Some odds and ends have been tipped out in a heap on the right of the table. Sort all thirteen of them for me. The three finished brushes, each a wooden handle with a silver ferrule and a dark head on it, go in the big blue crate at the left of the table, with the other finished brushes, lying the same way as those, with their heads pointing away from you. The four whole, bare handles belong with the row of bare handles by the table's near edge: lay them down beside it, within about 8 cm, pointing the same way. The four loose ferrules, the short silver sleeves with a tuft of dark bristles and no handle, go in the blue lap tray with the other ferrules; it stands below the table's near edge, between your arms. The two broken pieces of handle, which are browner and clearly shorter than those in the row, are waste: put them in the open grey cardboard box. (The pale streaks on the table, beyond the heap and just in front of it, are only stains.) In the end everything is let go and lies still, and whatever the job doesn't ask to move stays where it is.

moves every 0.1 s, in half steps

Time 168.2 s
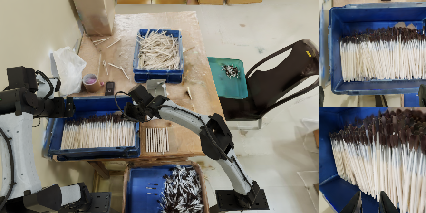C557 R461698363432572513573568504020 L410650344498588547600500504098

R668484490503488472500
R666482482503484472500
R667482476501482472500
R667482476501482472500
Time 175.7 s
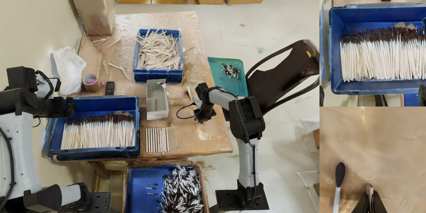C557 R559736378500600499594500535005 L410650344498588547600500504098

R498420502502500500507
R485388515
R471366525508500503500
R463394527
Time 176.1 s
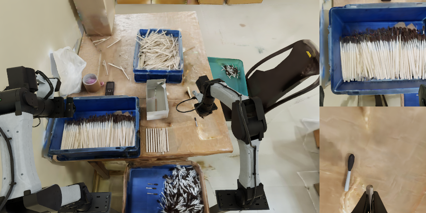C557 R557723382500600501594500535005 L410650344498588547600500504098

R458432516
R472470497494502497500
R487492491492502497500
R497510488490504497500
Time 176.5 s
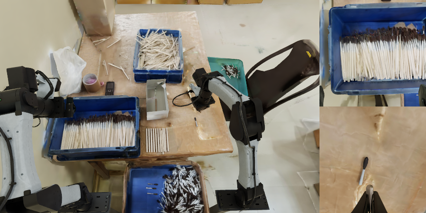C557 R552715383499600503593500536005 L410650344498588547600500504098

R501514490492504497500
R498512496494504497500
R498510498
R498508500
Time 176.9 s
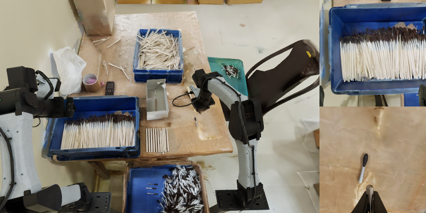C557 R553717382500600500594500535005 L410650344498588547600500504098

R496502502
R496496504
R496496504
hold
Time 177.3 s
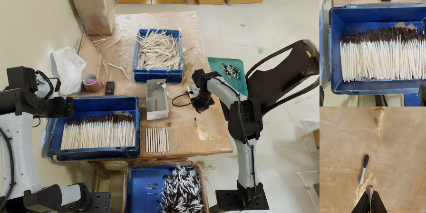C557 R552717383500600500594500534005 L410650344498588547600500504098

hold
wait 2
R491494505506502501500
R483486510514506501500
R457464528532514501500
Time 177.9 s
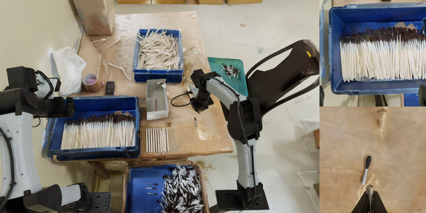C557 R551717383500600502594499533005 L410650344498588547600500504098

R437442544550520503500
R406418557568526506500
R385398571581532512500
R362408573577532513500
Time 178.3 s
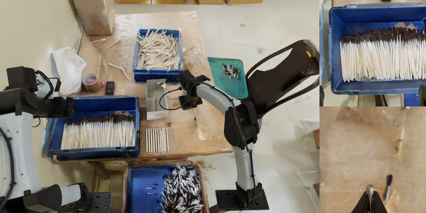C557 R534711387501596527597492525005 L410650344498588547600500504098

R351428568569530515500
R354448560555528515500
R360472557545526512500
R391492544533524509500
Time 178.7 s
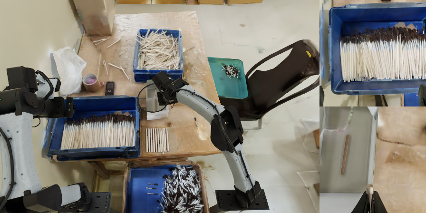C557 R507704394497587550599494516005 L410650344498588547600500504098

R416496536527522507500
R453492526520518504500
R473484526518514502500
R494484520512512501500
